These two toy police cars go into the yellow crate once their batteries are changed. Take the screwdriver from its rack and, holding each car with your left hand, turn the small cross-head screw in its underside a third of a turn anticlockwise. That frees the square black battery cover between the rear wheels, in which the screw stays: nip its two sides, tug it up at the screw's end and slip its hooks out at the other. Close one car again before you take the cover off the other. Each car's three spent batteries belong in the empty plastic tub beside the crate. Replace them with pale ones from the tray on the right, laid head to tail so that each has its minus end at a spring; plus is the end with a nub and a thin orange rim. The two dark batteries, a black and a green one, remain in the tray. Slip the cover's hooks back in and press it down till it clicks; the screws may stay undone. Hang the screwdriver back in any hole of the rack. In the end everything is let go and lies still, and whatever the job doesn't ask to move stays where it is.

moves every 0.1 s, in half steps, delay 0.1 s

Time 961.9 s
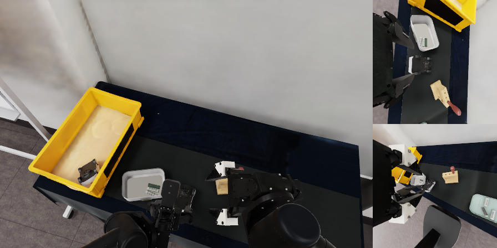C558 R515708318466591523499524403083e588634228 L491742320514583554597500475083e415654245

L502506499
hold
hold
hold
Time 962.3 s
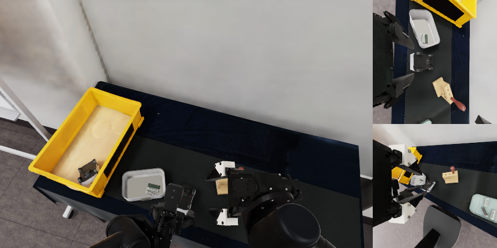C558 R515708318466591523499524403083e588634228 L493744319516583554596500472083e417655245

hold
L505510507
L508518512
L508516510501502502500
L505518509
L507522513
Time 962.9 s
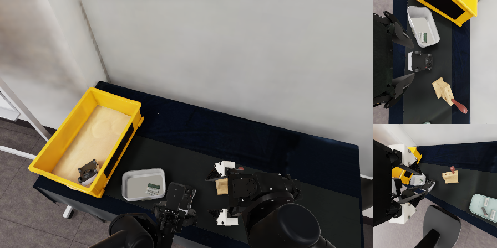C558 R515708317466591523499524403083e588634228 L494747321516583554596500472083e419655246

L505526515
L502526516
L502526516
L502518512
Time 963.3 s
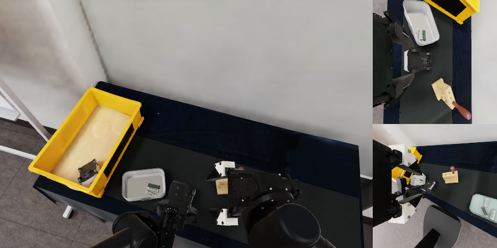C558 R515708317466591523499524403083e588634228 L495752324516583554596500472083e424655248

L502518512
L505520513
L503516509
L499508503500500500460
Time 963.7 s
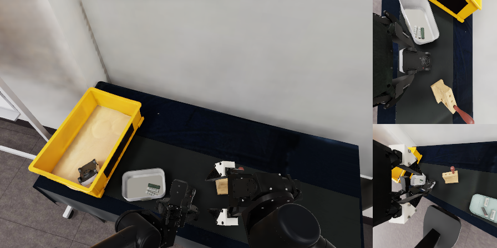C558 R515708317466591523499524403083e588634228 L496755327516583554596500472083e427655250

L500502500500500500460e496496508
L500500500500500500460e494496508
L498500501500502500460
L498500501500500500460
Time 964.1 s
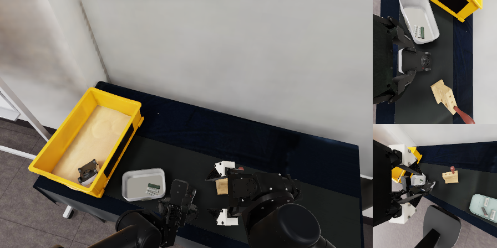C558 R515708317466591523499524403083e588634228 L496756327516583554596500472076e428655251

L500500500500500500460
L500488500
L501476497
L503468501
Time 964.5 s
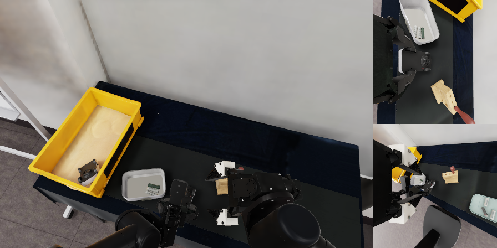C558 R515708317466591523499524403083e588634228 L496755327515583554596501472076e427655251

L505470502
L503468503
L503468501
L503466503
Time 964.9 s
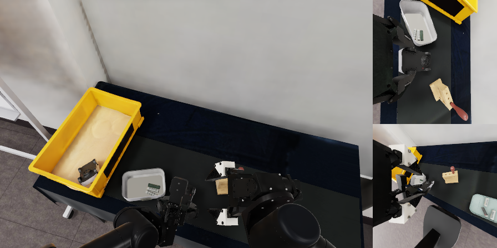C558 R515708317466591523499524403083e588634228 L496749327515583554596501471076e423654251

L503470503
L501482504
L503492501
hold
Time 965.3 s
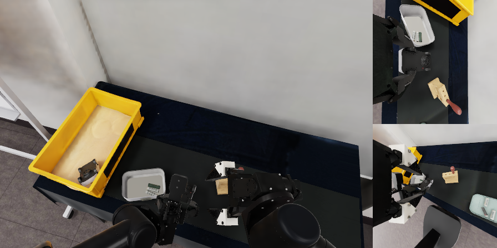C558 R515708317466591523499524403083e588634228 L496745327516583554596500471076e421654252

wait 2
L505490509506506498490e492496507
L519468525518526496490e470484523
L537446532530552494490e449468542
L543438514534568494490e433456549
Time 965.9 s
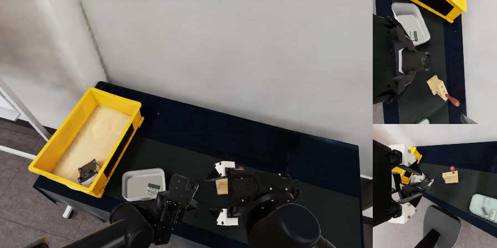C558 R515708317466591523499524403083e588634228 L498741330525578558591501459076e417651254

L532450478527572497490e429450546
L518472449517564500490e439452537
L505486456509542501490e459466523
L504494475503518501490e484486510
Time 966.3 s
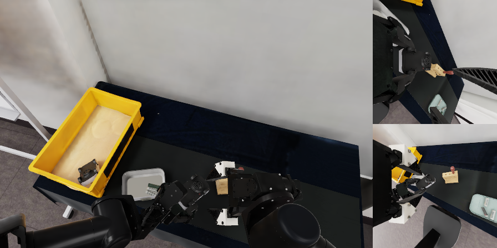C558 R515708317466591523499524403083e588634228 L503733326552568552564510424076e405643262

L504496494
L503496503
hold
hold
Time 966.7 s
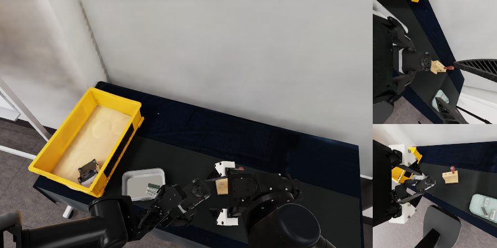C558 R515708317466591523499524403083e588634228 L503732324554567550561510421076e403641264

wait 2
L507494502502506499490e499496504
L522480503506520498490e500488517
L536464506512536498490e498474535
L540454505515548499490e498464547
L533454497514556504490e497456550
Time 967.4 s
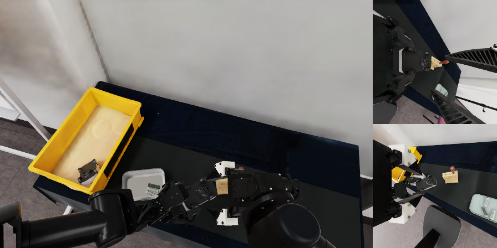C558 R515708317466591523499524403083e588634228 L509727324564564542544514411076e403638268

L516462490513556508490e495454546
L498474488512550511490e493456541
L487486488508540512490e494462532
L487494492505524509490e496476518
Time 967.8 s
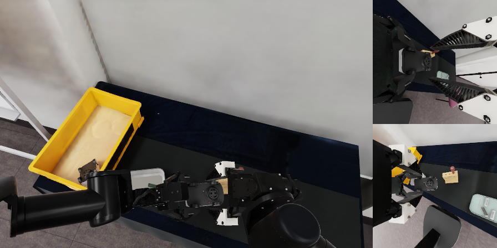C558 R515708317466591523499524403083e588634228 L512720321573565521507523403076e402630276

L493496498503510503490e498490507
hold
hold
hold
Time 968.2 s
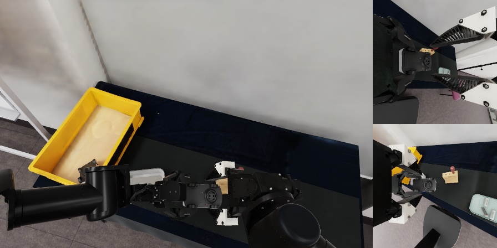C558 R515708317466591523499524403083e587634228 L511720321573567517499525403076e401627278

hold
R495512504
R491522505
R489528504
R488528502
R489526504
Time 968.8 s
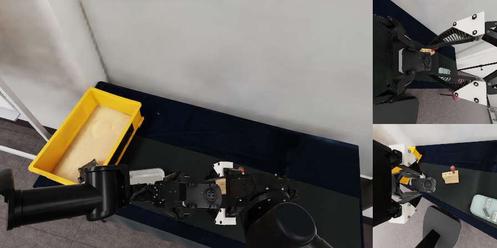C558 R515711319466591523499524403083e586635228 L511720321573567517499525403076e401627278

R489522504
R491520503
R494514500
R494512500
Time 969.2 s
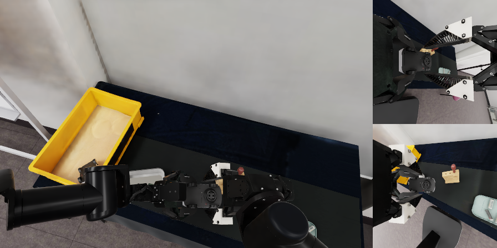C558 R513715320466591523499524403083e584636229 L511720321573567517499525403076e401627278

R492512503
R491514503e484514497
R492514501e486514496
R489514500
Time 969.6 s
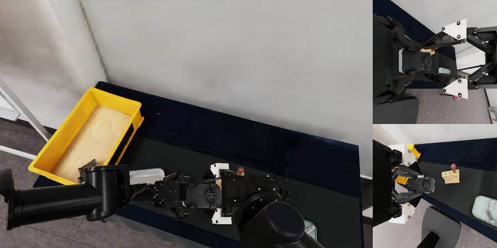C558 R513718320466591523500524403083e583637229 L511720321573567517499525403076e401627278

R492510503
R492508503
R492508501
R492510501
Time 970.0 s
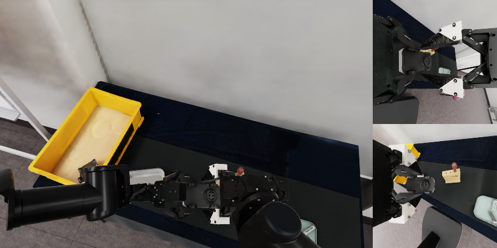C558 R512719321466591523499524403083e581638229 L511720321573567517499525403076e401627278

R494510500
R494510500
R494510500
R492510501
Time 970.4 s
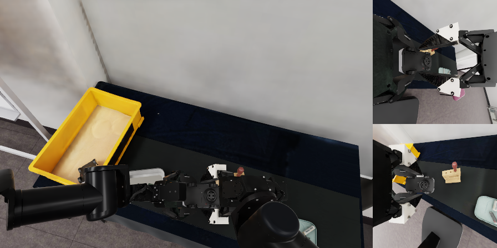C558 R511721321466591523499524403083e581639229 L511720321573567517499525403076e401627278

R492510501
R492510501
R494510500
R494506500499500503460
